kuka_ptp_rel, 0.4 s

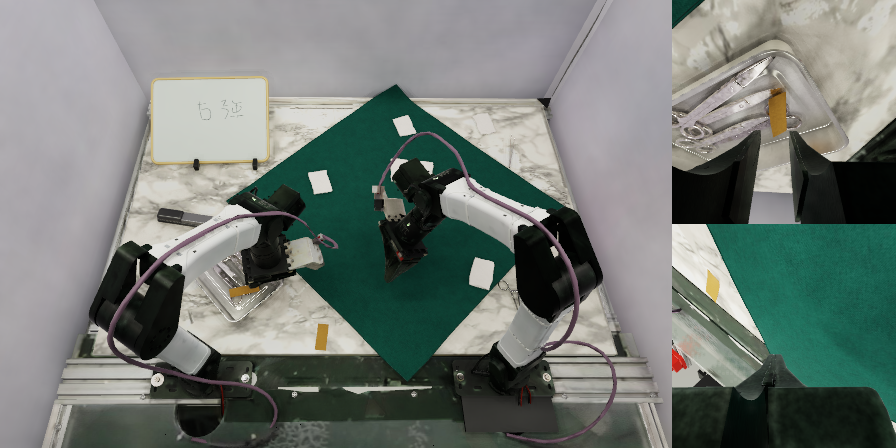R joints 30 100 68 -54 -34 8, 198 -77 83, -24 51 -82, 31 -76 -57, 0. L joints -34 86 56 -60 0 45, 199 207 62, -1 1 -100, -98 -21 1, 27. Camera -172 45 946, 49 -1 -87, -1 -100 1

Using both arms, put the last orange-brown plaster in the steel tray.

L: PTP_REL {A1 -15.83, A2 2.65, A3 2.69, A4 -0.13, A5 0.07, A6 16.58}
L: GRIP(31.3)
